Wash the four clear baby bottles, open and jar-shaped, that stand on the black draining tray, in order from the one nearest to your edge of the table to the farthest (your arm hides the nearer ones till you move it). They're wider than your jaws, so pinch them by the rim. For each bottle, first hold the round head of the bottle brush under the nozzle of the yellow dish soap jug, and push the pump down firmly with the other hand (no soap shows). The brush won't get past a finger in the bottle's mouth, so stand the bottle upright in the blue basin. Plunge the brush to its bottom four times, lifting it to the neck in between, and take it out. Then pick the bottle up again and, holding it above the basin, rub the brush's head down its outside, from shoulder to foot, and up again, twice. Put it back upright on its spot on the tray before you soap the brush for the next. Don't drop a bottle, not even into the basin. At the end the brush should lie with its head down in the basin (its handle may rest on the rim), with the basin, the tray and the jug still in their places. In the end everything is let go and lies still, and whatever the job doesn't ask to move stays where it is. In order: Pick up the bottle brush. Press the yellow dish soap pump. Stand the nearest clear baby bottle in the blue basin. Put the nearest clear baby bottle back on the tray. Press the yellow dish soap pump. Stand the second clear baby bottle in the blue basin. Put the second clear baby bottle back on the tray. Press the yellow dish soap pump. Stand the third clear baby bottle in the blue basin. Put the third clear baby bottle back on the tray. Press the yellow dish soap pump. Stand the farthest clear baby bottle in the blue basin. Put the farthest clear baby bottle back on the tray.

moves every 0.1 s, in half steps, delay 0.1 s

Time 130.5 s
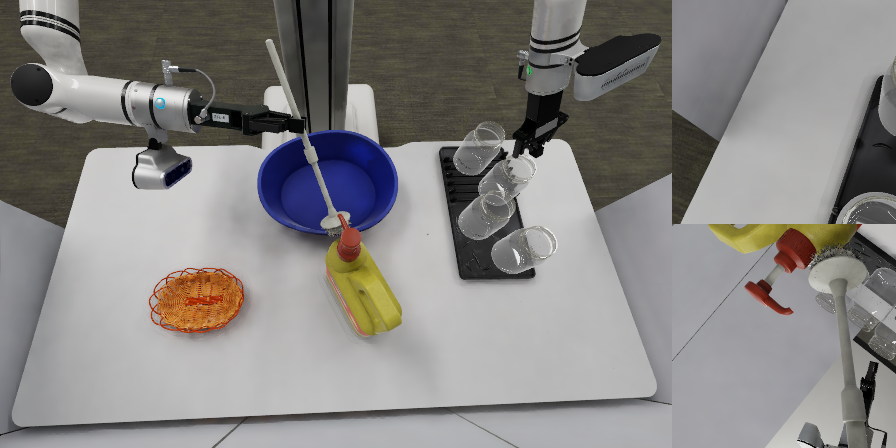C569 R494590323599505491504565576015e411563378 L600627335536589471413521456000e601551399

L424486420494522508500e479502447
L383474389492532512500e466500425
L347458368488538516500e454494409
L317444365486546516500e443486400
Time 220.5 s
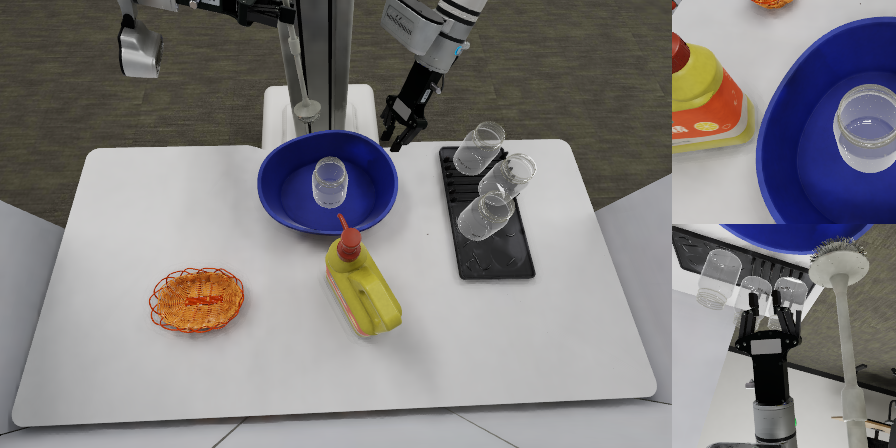C569 R490578361594531512480525595015e387554398 L530623338471589464456521587025e593558398

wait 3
L478504481e483508480
L427516448500498502500e440524434
L378520433e402530407
L383512453498504500500e410522424
L436502482e453508465
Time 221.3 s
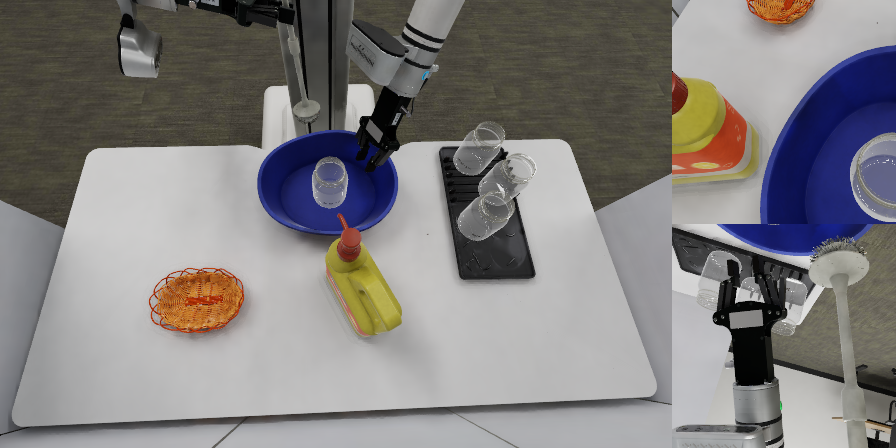C569 R490578361594531512480525595015e387553398 L513627328471589464455521587025e584561389

L484500498
hold
hold
hold
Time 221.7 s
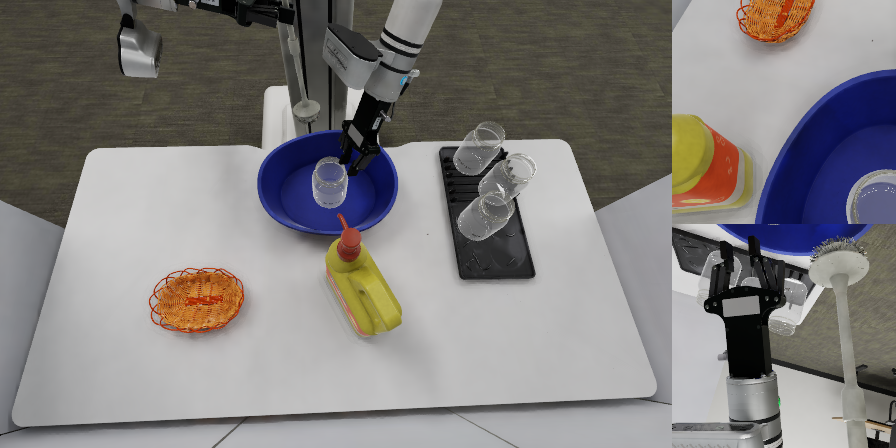C569 R490578361594531512480525595015e387553398 L511627328471589464455521587025e579562385

L492506496
L484514492
L476516489
L476516489
L480518491
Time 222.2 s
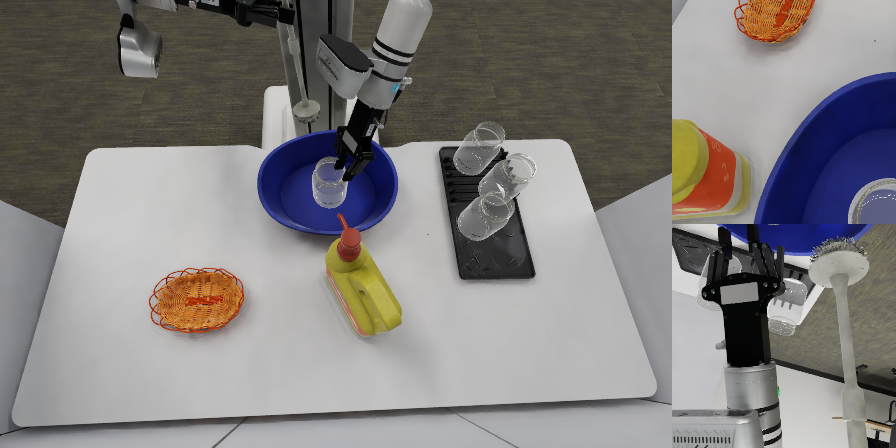C569 R490578361594531512480525595015e387553398 L507630326472589464455521587025e576563384

L486522494
L492526496
L496526498
L498526500
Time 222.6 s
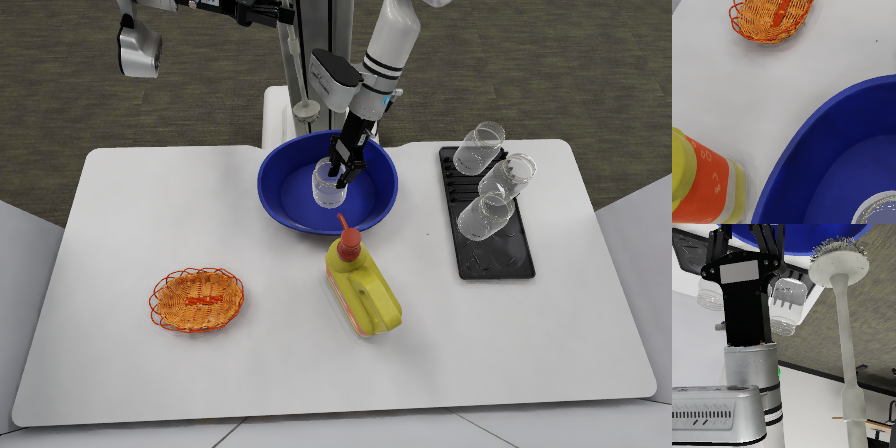C569 R490578361594531512480525595015e387553398 L506635325472589464455521587025e574564384

L500524500
L500514500500500502474e504496496
L500504500500500500474e506494494
L502498498500500500485
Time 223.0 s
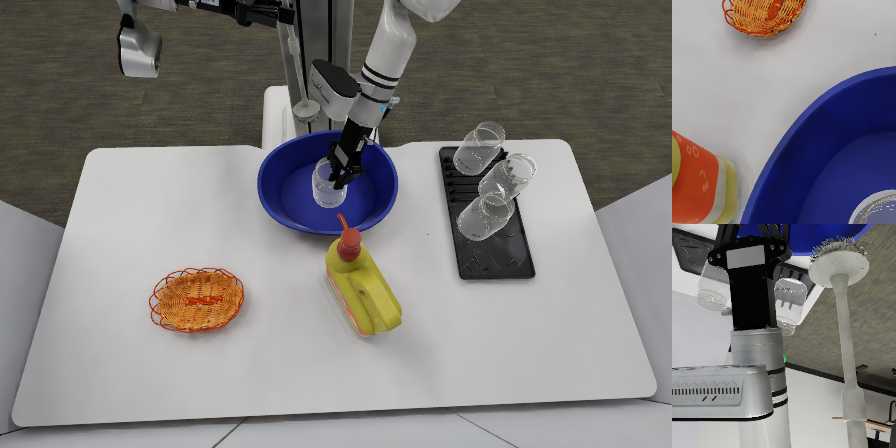C569 R490578361594531512480525595015e387553398 L505638325471589464455521587005e574565385

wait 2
L500500498500500500495
L500488498
L500478498
L500472498
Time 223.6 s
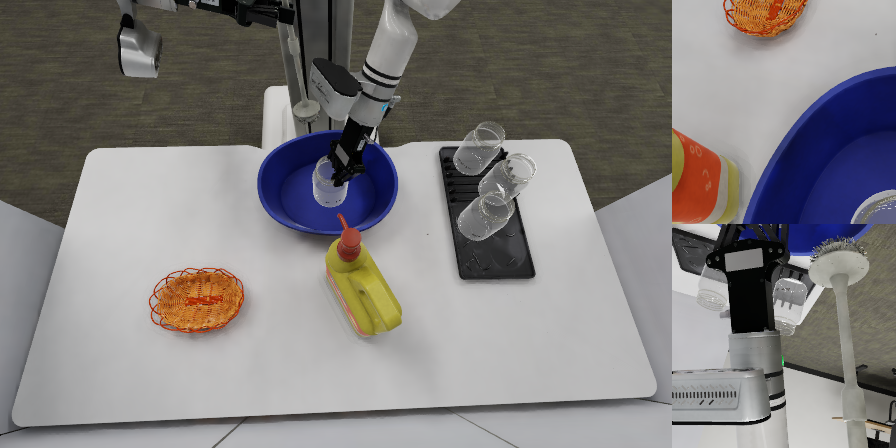C569 R490578361594531512480525595015e387553398 L505636325471589464455521587005e574564384

L502474500
L500474500
L500474500
L500472500
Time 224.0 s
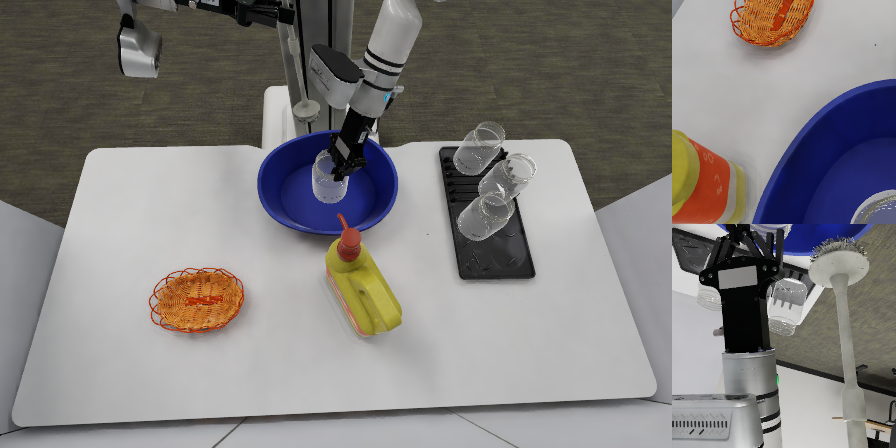C569 R490578361594531512480525595015e387553398 L505631325471589464455521587005e575562382

L502472500
L500474498
L500474498
L500472500
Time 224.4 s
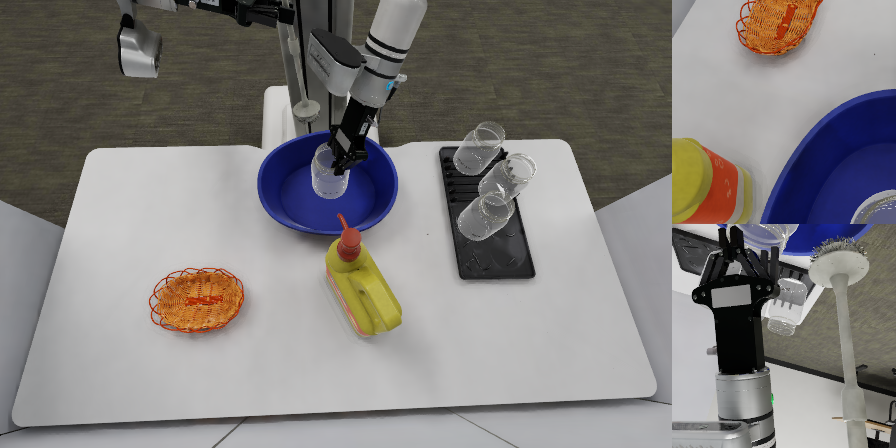C569 R490578361594531512480525595015e387553398 L505625325471589464455521587005e575561380

L500474500
L500474500
L500474500
L500472498
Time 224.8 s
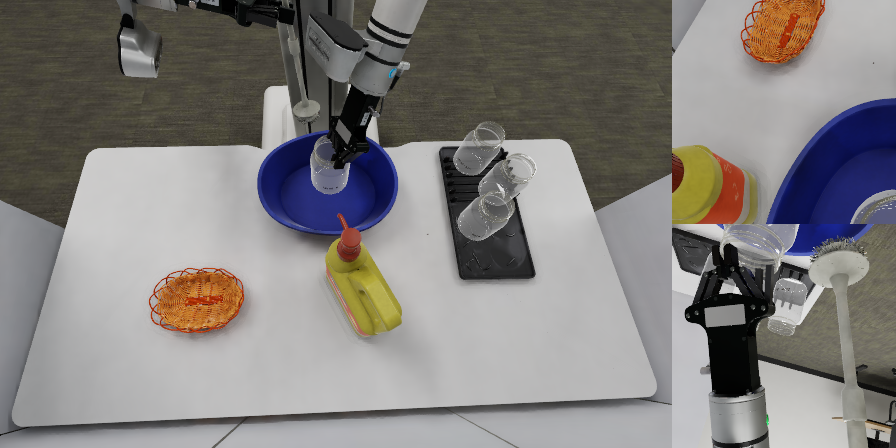C569 R490578361594531512480525595015e387553398 L505620325471589464455521587005e575559378

L502472498
L500474500
L500474500
L500484500
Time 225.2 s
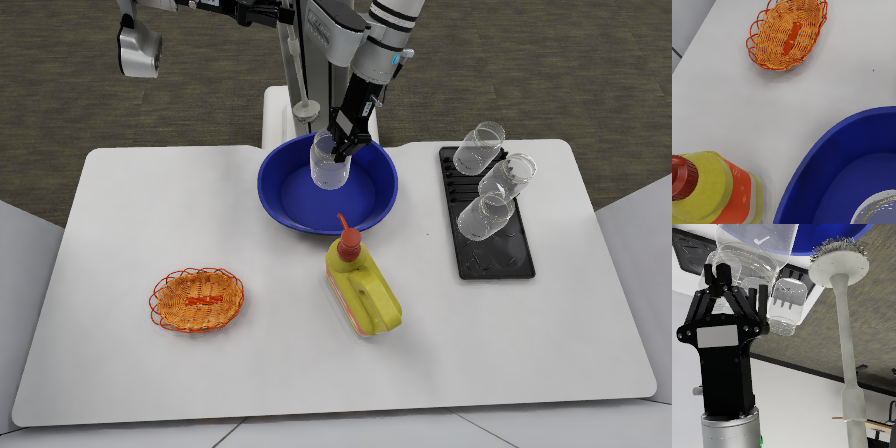C569 R490578361594531512480525595015e387553398 L505614325471589464455521587005e576557376

L502494500
hold
hold
hold
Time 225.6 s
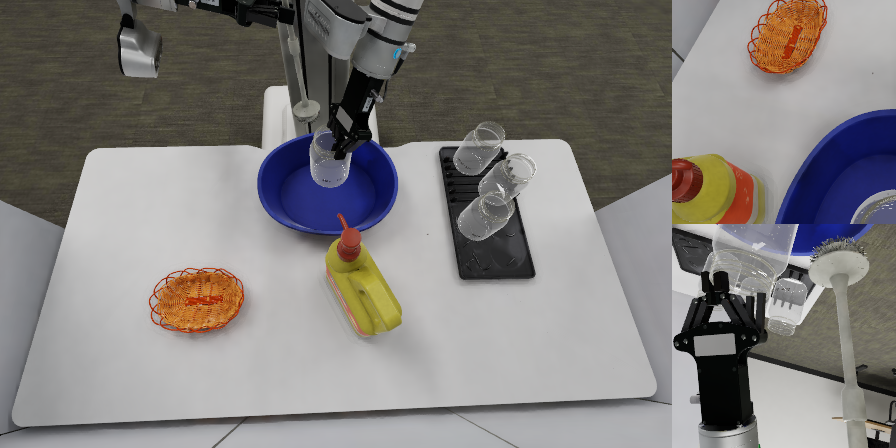C569 R490578361594531512480525595015e387554397 L505614325471589464455521587005e576557375

R504500490
R508500482
R515498478500498498490
R517498478
R517496480500498496490
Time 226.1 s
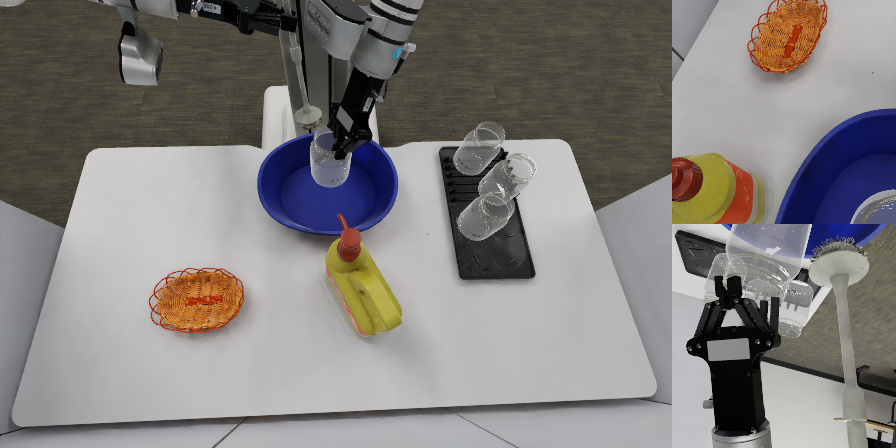C569 R491578357594531512480525595015e388554394 L506614325471589464455521587005e576557375

R514496482
R510508492
R506520500
R502528500
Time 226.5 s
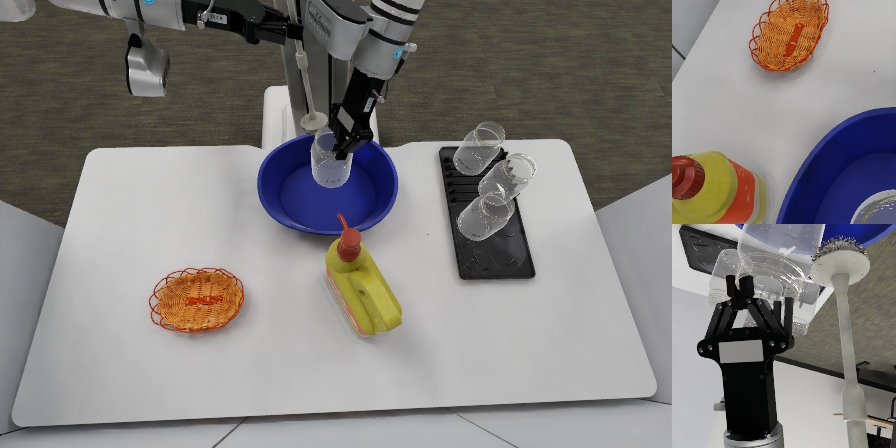C569 R493580355595529513480525595015e390555392 L506614325472589464455521587005e576556375

R500530500
R500530500
R502530500
R502528500
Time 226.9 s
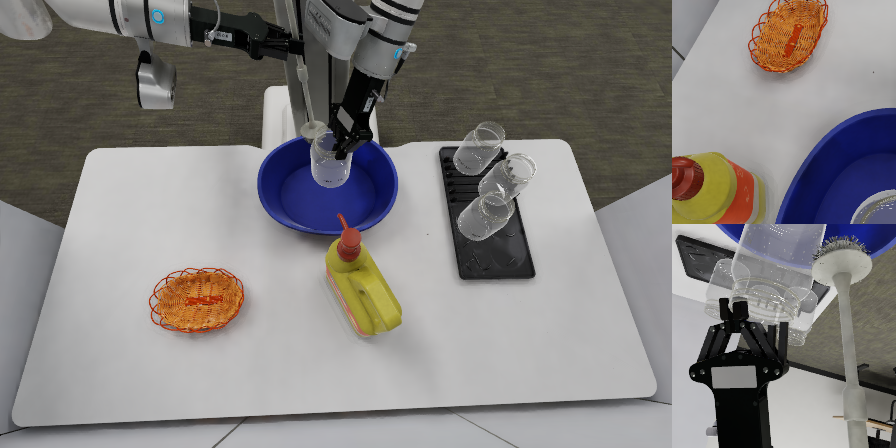C569 R493586354595530512480525595015e392557392 L506614325471589464455521587005e576556375

R502526502
R502528502
R502530502
R502528500
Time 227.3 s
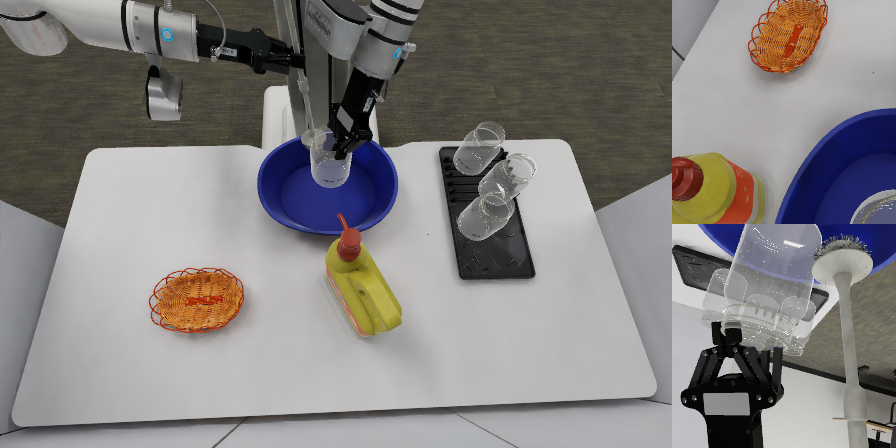C569 R493592354595530512480525595015e394559393 L506614325471589464455521587005e576556375

R502528500
R502528502
R504526502
R504502502
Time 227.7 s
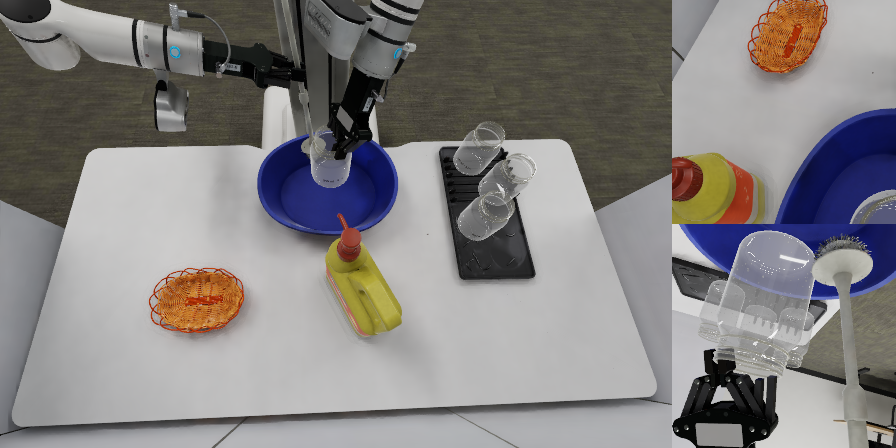C569 R492598354595530512480525595015e396561393 L506614325471589464455521587005e576557375

R504480504
R502468502
R500470498
R500470500
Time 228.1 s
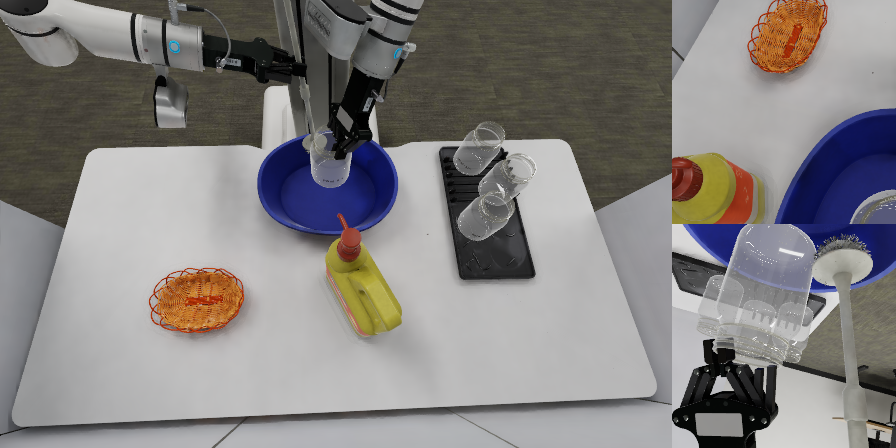C569 R493593355595529512480525595015e395560393 L506614325471589464455521587005e576557375

R502470500
R500472500
R500472500
R502470498
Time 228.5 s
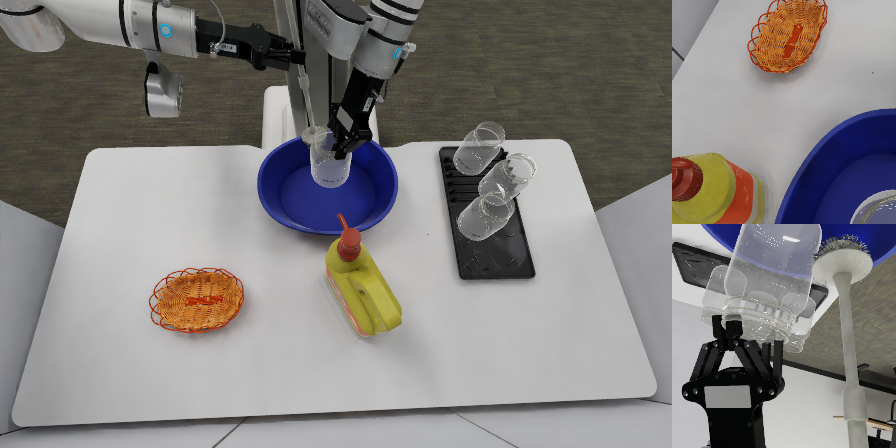C569 R493588355595529512480525595015e393558392 L506614325471589464455521587005e576557375

R502470498
R502470498
R502470500
R502468500
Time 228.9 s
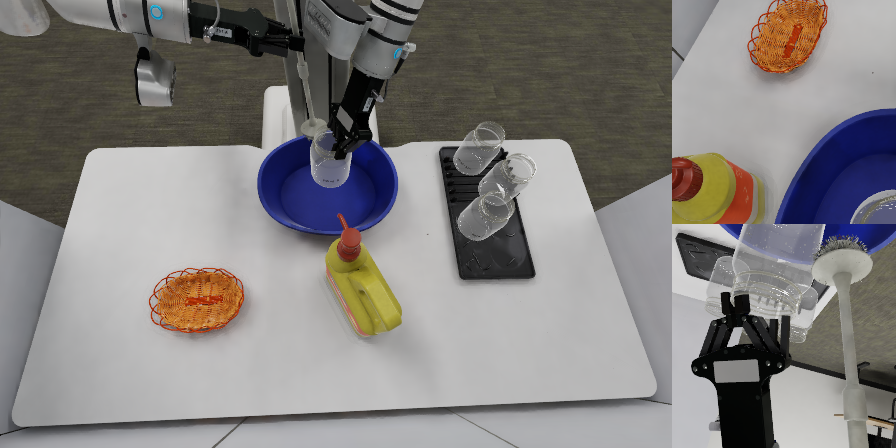C569 R493581354595529512480524595015e391556392 L506614325471589464455521587005e576557375

R502470498
R500494500
R500518500
R500528500
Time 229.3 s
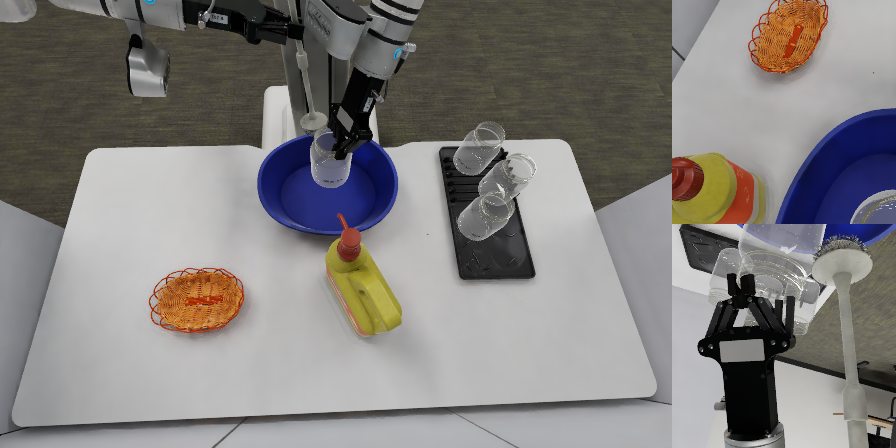C569 R493580354595529512480525595015e391555391 L506614325471589464455521587005e576557375

R502530500
R502528502
R500528502
R500528502
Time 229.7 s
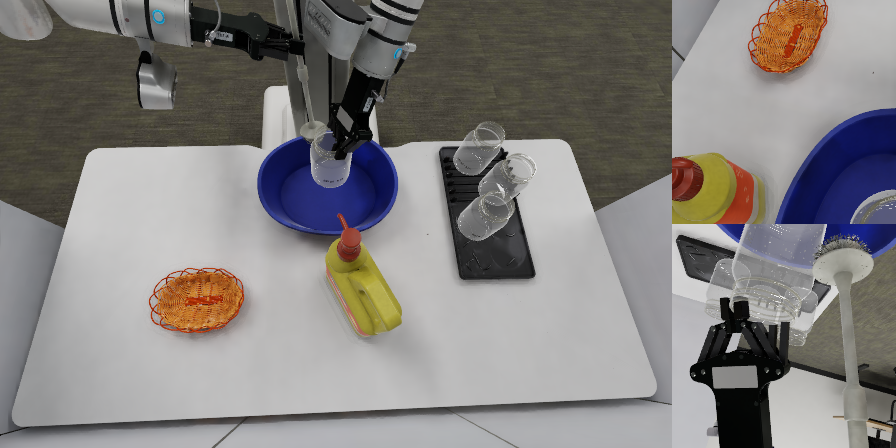C569 R493586354595530512480525595015e392557392 L506614325471589464455521587005e576557375

R502528500
R502528500
R502528502
R504528502
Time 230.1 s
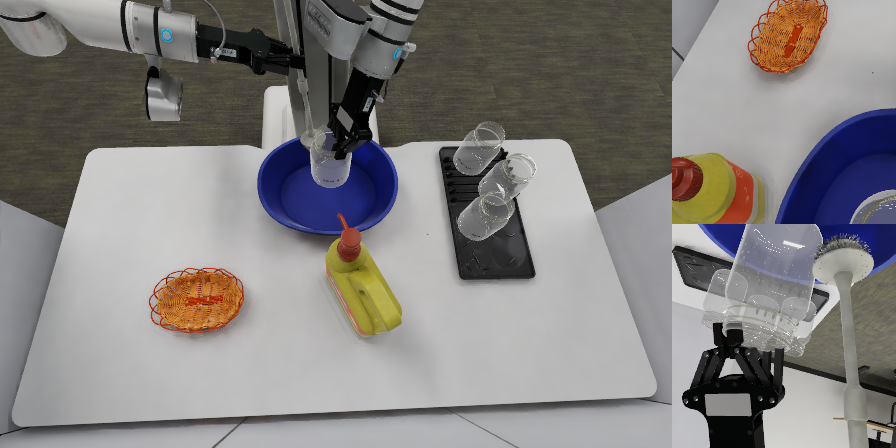C569 R492592354595530512480525595015e394559393 L506614325471589464455521587005e576557375

R502528502
R502530502
R502528502
R504502502
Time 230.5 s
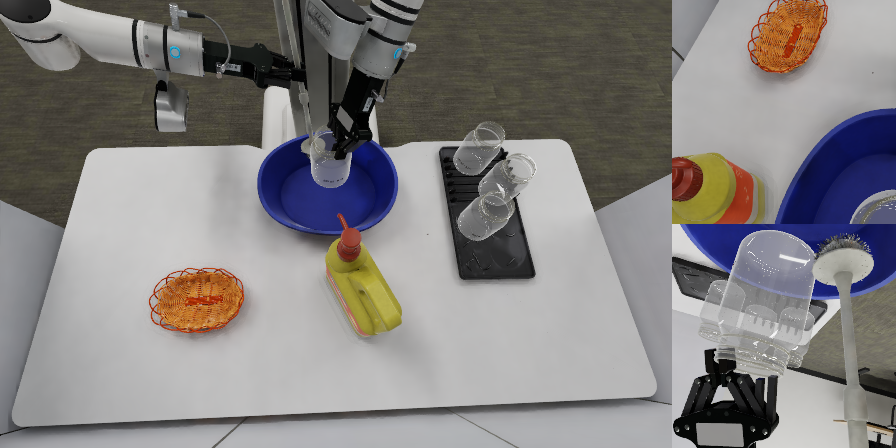C569 R492598354595530512480525595015e396561393 L506614325471589464455521587005e576557375

R504478504
R504468500
R500470498
R500470500
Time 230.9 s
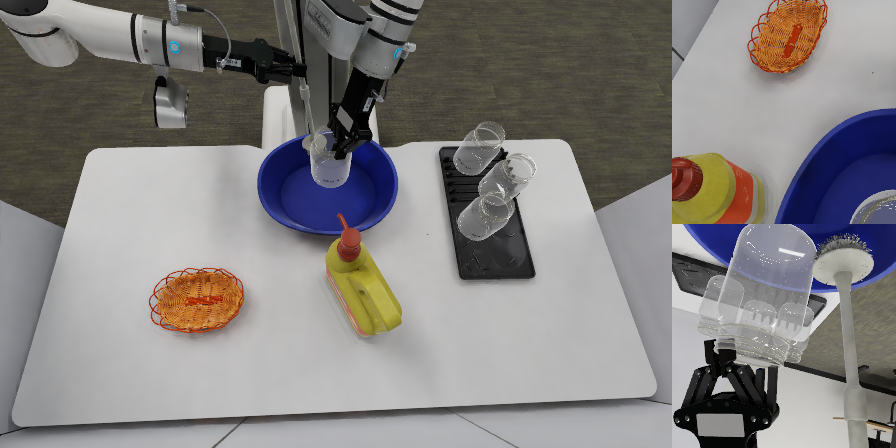C569 R493593354595529512480525595015e395560393 L506614325471589464455521587005e576557375

R500470500
R500472500
R502472500
R502470500
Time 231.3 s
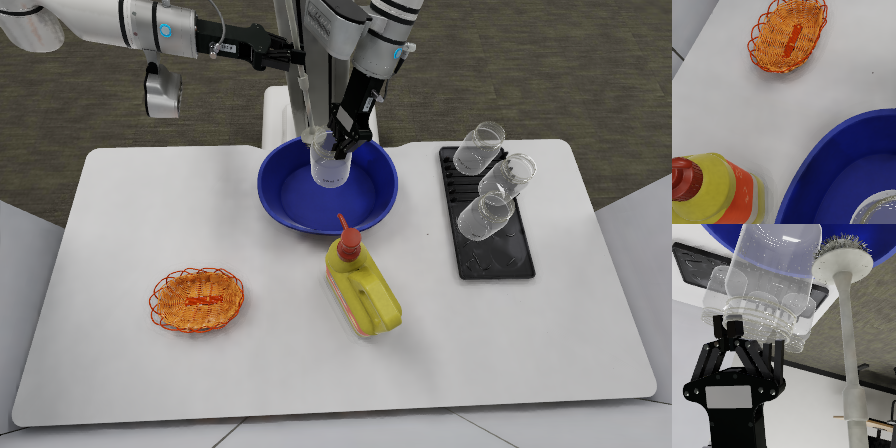C569 R493588354595529512480524595015e393558392 L506614325471589464455521587005e576557375

R502470498
R502470498
R502470498
R502468498
